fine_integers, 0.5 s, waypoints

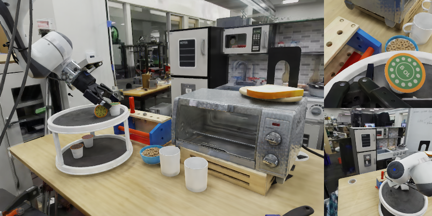R 554 174 221, 31 -70 -64, -92 -40 0, 78. Camera -31 -427 433, 81 52 -28, 53 -85 -5
55408,17407,22081,20819,-13628,9772,7842

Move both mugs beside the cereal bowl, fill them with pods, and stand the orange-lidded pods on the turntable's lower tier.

55370,17381,22074,20816,-13596,9756,3533
